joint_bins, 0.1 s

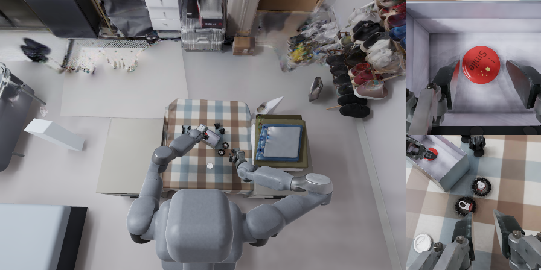R joints -2 27 -79 112 92 -5 40, 428 -207 182, 55 15 -82, 26 -97 0, 25. L joints 6 -91 77 -29 -87 23 -4, 620 -20 24, 39 -24 -89, -52 -85 0, 52. Camera 63 1 1528, 34 0 -94, 3 -100 1

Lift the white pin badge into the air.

128 128 128 128 128 128 128 69 127 129 128 125 128 128 127 151
